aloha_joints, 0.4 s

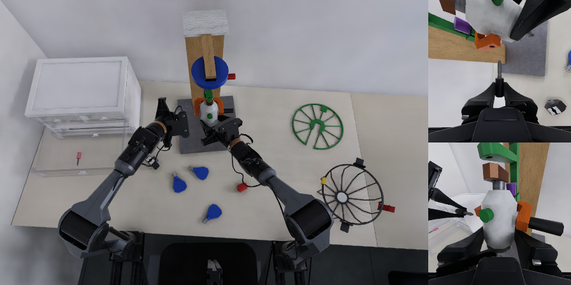R joints 28 100 -61 -11 -23 19, 420 18 247, 75 62 -23, 60 -79 -15, 58. L joints -28 88 -74 14 37 56, 409 148 271, 70 -16 -70, -71 -11 -69, 15. Camera -6 -3 1088, 37 0 -93, 6 -100 2
[-0.481, 1.530, -1.294, 0.238, 0.643, 0.981, 0.16, 0.490, 1.754, -1.070, -0.186, -0.398, 0.323, 0.59]

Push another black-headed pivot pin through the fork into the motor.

[-0.519, 1.550, -1.336, 0.296, 0.650, 0.904, 0.00, 0.492, 1.752, -1.071, -0.182, -0.422, 0.322, 0.16]
